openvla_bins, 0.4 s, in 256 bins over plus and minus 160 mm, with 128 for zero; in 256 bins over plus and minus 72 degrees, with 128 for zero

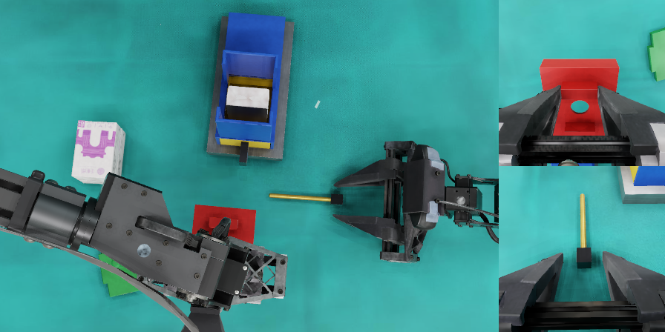R 125 47 791, -87 1 50, 9 -98 19, 37. L -36 122 687, 0 19 98, -100 -9 2, 34. Camera 800, -1 -19 -98

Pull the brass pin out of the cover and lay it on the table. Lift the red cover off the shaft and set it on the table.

128 127 120 128 128 128 139 126 148 158 128 128 128 67
